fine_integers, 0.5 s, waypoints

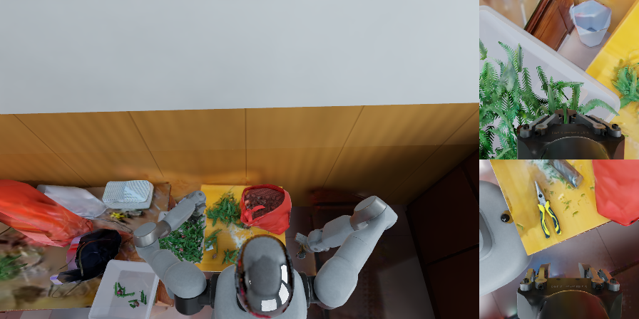R 273 -259 118, 8 15 -99, 90 -43 0, 48. L 455 359 121, -6 22 -97, 55 -81 -21, 7. Camera -115 40 1658, 56 2 -83, -1 -100 -3
27316,-25867,11800,-25719,-16282,-2267,4821,45504,35892,12051,-27892,-8470,-125,721

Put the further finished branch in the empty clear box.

27312,-25876,11788,-25707,-16297,-2258,4800,45719,35101,14005,-27920,-8343,-132,0
